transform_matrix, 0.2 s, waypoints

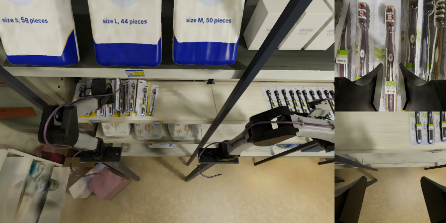R 99 -591 228, 82 -2 -58, -2 -100 0, 87. L 325 309 48, 68 10 -72, 14 -99 -1, 26. Camera -197 -26 898, 46 -1 -89, 1 -100 2
right matrix: 0.578 -0.018 0.816 0.099 -0.007 -1.000 -0.017 -0.591 0.816 0.004 -0.578 0.228; gripper: 0.087
left matrix: 0.717 0.142 0.682 0.325 0.098 -0.990 0.103 0.309 0.690 -0.007 -0.724 0.048; gripper: 0.026

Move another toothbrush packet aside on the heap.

right matrix: 0.578 -0.018 0.816 0.099 -0.007 -1.000 -0.017 -0.591 0.816 0.004 -0.578 0.229
left matrix: 0.708 0.156 0.689 0.329 0.106 -0.988 0.115 0.310 0.699 -0.009 -0.715 0.045; gripper: 0.025
